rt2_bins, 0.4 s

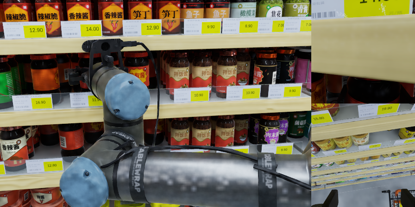R 371 -458 -124, 49 1 -87, -1 -100 -2, 88. L 437 707 87, 92 40 2, 40 -92 1, 67. Camera -376 527 236, 96 2 -29, 2 -100 -1

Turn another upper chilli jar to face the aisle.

0 128 128 128 128 128 128 0 127 124 128 127 128 75 98
